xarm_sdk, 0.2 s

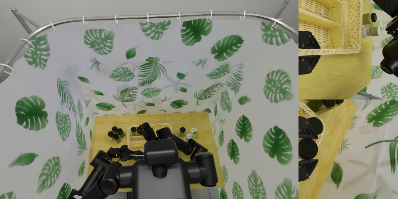R 388 91 143, 70 40 -60, 50 -87 0, 44. L 182 90 75, 0 -87 -50, -100 0 0, 13. Camera -104 44 1245, 56 -3 -83, -7 -100 -2
right.set_servo_cartesian([388.2, 90.9, 142.8, -179.7, -53.4, 29.7])
right.set_gripper_position(348)
left.set_servo_cartesian([182.1, 90.3, 75.4, -179.5, -60.2, -90.2])
left.set_gripper_position(102)

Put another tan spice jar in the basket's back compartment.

right.set_servo_cartesian([386.0, 89.8, 120.3, -179.9, -52.7, 29.9])
right.set_gripper_position(239)
left.set_servo_cartesian([182.0, 90.5, 75.1, -179.7, -60.2, -90.2])
left.set_gripper_position(54)
